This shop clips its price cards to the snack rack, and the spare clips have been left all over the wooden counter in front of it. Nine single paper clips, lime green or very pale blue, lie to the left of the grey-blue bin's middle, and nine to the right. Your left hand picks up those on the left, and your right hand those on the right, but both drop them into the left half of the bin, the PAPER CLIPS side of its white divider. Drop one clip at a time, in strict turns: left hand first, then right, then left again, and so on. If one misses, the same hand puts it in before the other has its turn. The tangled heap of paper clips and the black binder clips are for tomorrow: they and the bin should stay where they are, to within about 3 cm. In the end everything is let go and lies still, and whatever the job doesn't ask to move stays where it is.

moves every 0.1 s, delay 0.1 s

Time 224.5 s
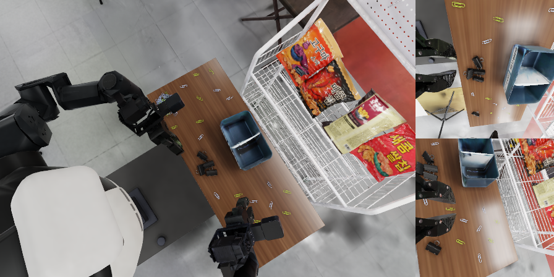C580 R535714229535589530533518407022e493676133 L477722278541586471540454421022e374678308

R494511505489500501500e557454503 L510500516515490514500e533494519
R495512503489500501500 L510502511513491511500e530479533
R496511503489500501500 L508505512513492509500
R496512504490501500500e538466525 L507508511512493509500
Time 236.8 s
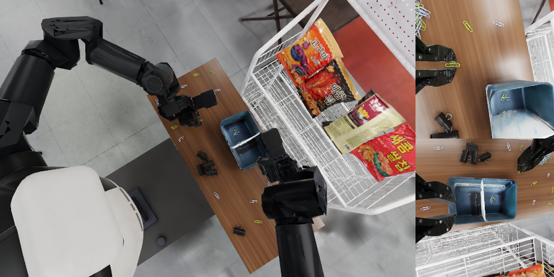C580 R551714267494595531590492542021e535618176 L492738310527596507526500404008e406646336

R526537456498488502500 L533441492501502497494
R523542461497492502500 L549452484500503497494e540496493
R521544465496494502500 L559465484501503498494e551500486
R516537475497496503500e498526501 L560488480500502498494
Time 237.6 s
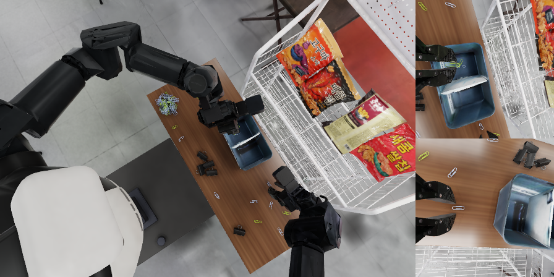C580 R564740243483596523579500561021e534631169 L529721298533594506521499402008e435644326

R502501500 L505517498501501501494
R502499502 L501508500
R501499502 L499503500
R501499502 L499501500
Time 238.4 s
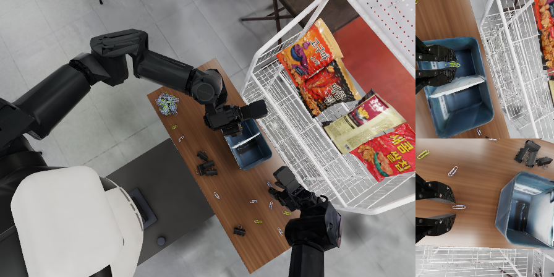C580 R564741243482596523580500561021e534632170 L531727298532594507520500402008e438646323

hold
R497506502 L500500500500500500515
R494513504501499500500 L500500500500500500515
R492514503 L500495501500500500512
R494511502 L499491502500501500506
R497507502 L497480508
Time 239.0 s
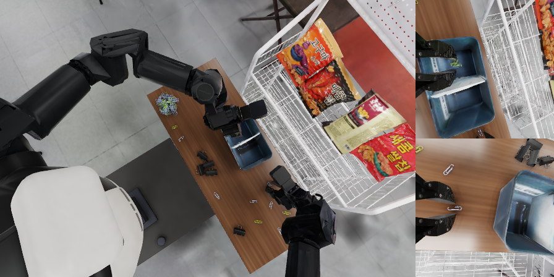C580 R562744244482596523579500561021e534634171 L531727298532594506520500402019e438646323

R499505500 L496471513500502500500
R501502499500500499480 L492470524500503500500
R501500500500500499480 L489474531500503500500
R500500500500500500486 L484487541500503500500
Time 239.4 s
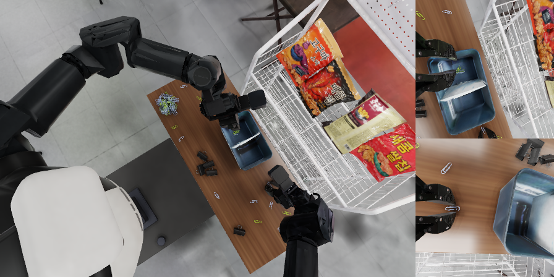C580 R562746245483596523579499562011e534635171 L527718305531595505516500401021e435640327

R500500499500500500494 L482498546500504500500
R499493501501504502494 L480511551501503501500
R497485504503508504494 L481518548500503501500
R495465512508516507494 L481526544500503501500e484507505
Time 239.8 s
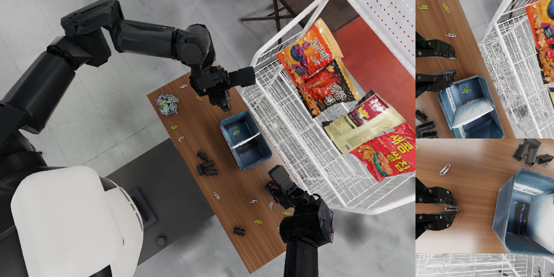C580 R561745245481595525581501558008e534634170 L520719323531595502510499400021e428637332

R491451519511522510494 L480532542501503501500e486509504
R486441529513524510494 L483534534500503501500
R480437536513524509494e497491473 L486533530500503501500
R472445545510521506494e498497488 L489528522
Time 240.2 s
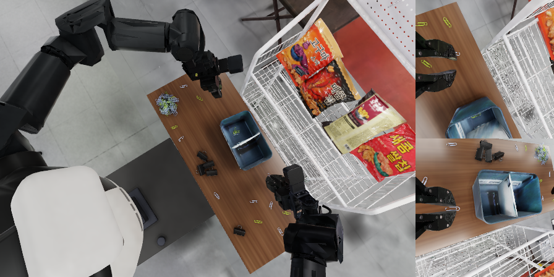C580 R557726254481587545596506529008e534629161 L513731338530595501504499400021e423639334

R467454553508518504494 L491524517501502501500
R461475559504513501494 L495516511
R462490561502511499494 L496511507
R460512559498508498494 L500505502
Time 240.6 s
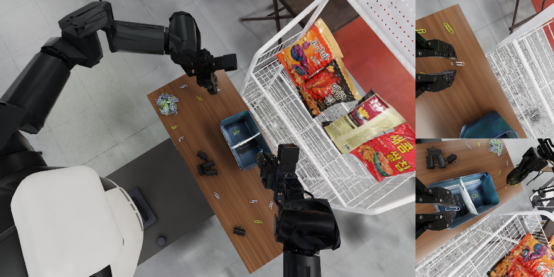C580 R545711276492582557600508503008e534630165 L509740345529596501502500400021e422640334

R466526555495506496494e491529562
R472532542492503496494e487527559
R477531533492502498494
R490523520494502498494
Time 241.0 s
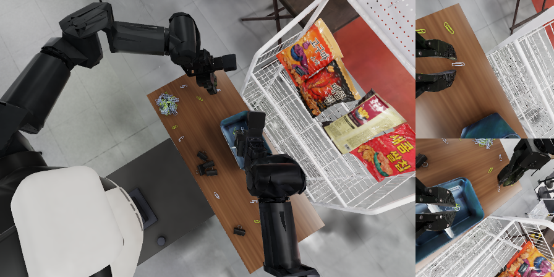C580 R533719294500586552600503496008e531639186 L509741345529596501502500400021e422641333

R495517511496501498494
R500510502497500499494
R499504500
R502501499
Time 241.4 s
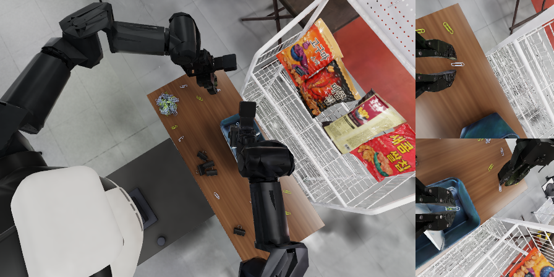C580 R529726301502589546600500495008e528641197 L509741345529596501502500400021e422641333

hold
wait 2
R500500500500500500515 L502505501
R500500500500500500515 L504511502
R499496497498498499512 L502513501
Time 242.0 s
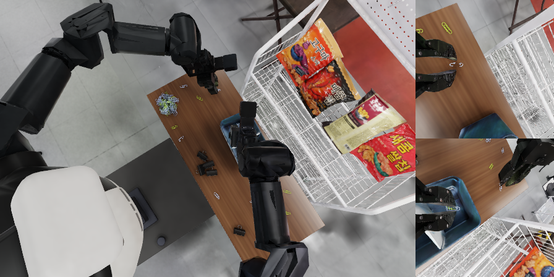C580 R530726300502589546600500495013e528640197 L511742345529596501502500400021e423641333

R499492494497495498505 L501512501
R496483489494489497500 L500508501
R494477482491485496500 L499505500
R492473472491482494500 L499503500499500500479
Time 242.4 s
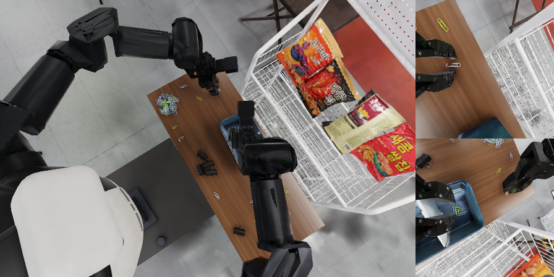C580 R529723296500592539600497506021e529635197 L511746345529596501502500400021e425643332

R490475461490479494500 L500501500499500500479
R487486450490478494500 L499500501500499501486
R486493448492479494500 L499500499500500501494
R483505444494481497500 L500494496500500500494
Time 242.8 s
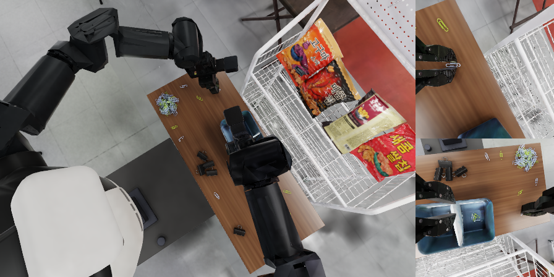C580 R524715280498597526593492535021e532623192 L511746346529596500502500400008e425643332

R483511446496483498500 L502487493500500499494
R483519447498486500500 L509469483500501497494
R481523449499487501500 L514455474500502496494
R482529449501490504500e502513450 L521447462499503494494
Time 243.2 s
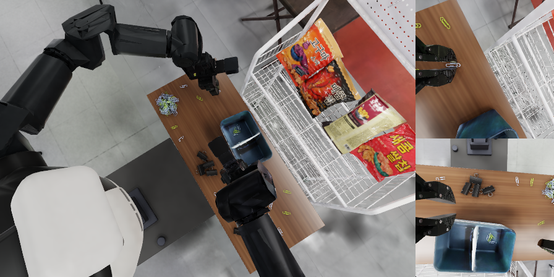C580 R519720259496598521583491555021e535620177 L512739341530595500501500400008e423641333

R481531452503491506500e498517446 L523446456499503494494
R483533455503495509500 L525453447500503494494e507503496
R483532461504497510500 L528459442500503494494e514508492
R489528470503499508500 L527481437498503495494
